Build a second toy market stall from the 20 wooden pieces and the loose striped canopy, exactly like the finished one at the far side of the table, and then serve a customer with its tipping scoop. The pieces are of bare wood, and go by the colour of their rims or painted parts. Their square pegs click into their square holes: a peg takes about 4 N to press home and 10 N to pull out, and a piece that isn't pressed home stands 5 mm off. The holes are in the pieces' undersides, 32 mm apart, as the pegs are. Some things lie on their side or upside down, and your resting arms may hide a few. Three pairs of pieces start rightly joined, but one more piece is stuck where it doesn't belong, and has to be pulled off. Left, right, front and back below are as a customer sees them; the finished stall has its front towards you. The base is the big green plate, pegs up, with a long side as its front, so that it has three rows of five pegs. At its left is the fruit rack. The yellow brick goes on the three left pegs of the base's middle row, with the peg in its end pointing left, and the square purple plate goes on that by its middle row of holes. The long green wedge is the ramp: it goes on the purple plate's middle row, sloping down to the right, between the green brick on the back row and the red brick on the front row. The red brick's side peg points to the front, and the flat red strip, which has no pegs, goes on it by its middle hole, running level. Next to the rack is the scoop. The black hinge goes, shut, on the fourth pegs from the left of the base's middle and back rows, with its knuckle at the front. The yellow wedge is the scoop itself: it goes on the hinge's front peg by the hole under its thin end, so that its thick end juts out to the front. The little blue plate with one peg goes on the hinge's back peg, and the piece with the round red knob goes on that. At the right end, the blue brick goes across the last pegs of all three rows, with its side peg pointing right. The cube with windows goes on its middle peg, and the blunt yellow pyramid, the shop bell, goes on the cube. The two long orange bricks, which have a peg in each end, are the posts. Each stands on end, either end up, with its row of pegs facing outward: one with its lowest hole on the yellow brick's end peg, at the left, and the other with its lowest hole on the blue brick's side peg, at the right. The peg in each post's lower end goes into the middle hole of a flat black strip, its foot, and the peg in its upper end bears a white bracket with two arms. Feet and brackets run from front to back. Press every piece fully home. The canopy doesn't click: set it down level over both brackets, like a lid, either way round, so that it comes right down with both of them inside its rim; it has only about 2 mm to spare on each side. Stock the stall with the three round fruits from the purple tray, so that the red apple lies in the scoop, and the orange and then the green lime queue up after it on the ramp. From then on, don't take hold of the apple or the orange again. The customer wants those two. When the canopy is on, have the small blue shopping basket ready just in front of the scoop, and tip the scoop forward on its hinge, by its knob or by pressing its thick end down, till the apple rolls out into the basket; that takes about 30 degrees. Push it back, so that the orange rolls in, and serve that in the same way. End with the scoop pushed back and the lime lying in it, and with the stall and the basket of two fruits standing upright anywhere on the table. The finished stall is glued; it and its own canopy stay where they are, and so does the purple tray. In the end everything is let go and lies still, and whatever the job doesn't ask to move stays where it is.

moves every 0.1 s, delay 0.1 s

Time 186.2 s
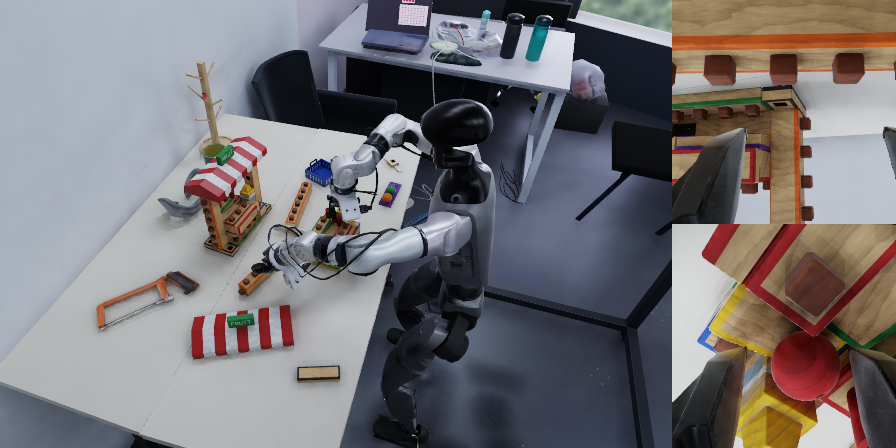C544 R503721481500600501403500476041e537665510 L450725446442570541442500419057e512671407

R508467508494502499500
R515460516487505497500
R528466533482509498508
R537476541481511499508e556490546
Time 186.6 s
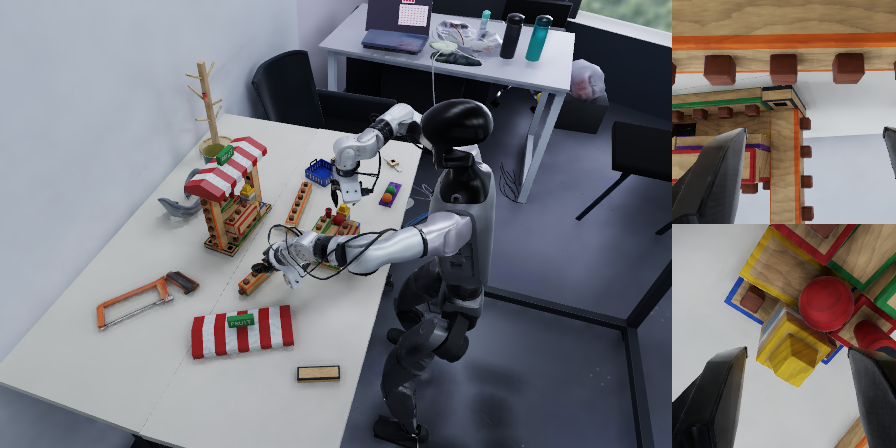C544 R506711488501600493402499483043e543661516 L450725446442570541442500419057e512671407

R543499547487511500500e562497541
R544519544493509500500
R544537543501507499500
R542541544507506500500
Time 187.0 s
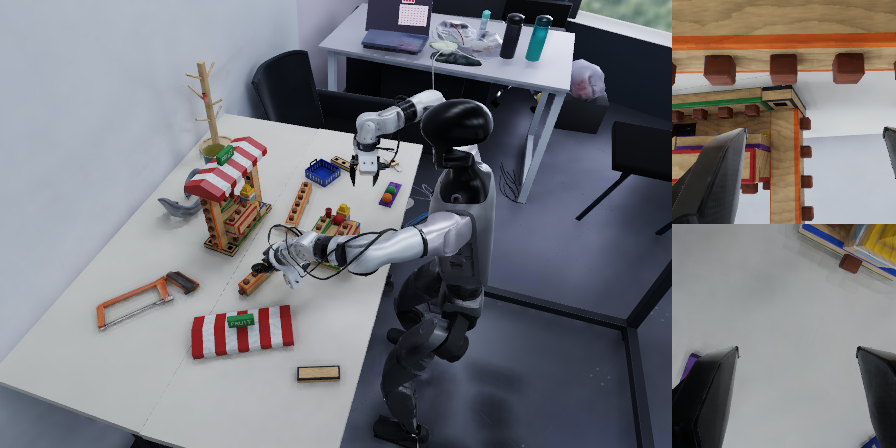C544 R520711506498598481400498500049e563659530 L450725446442570541442500419057e512671407

R540543542512502499500
R540543541515500497500
R532537530513498497500
R524531521510497497500
